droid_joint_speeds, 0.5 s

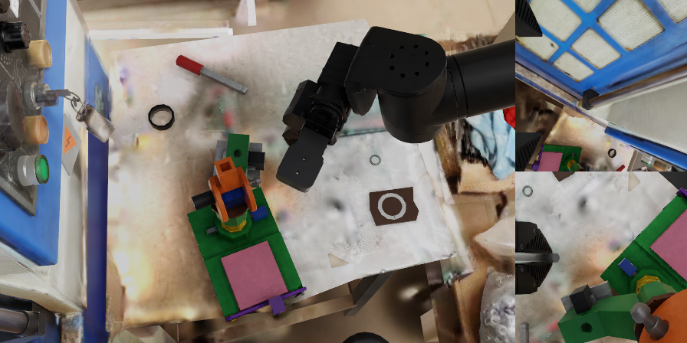R joints -99 -78 112 -128 3 34 70, 409 -309 112, 13 -3 -99, 94 33 11, 10. L joints 136 39 -172 -118 -164 69 48, 265 234 528, 54 -9 -84, -16 -99 0, 108. Camera 169 35 1039, 26 -26 -93, -71 -71 0

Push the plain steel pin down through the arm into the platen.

[-0.03, 0.05, -0.24, 0.48, -0.80, -0.32, -0.01, 1.00, 0.00, 0.00, 0.00, 0.00, 0.00, 0.00, 0.00, 0.00]
